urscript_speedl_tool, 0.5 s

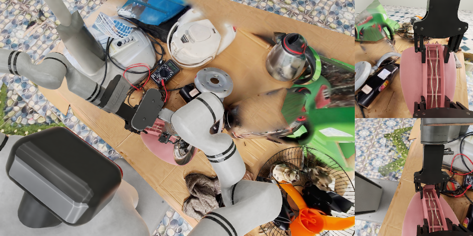R -37 722 149, -25 96 11, 40 0 92, 41. L -105 784 179, 63 73 -28, -40 0 -91, 42. Camera 960, 0 97 25, 100 0 0

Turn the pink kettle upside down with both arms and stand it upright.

speedl(in_tool([0.044, 0.010, 0.007, 0.01, -0.15, -0.02]), a=5) # right
rq_move(255) # right
speedl(in_tool([-0.025, -0.008, 0.007, 0.01, 0.10, -0.01]), a=5) # left
rq_move(255) # left
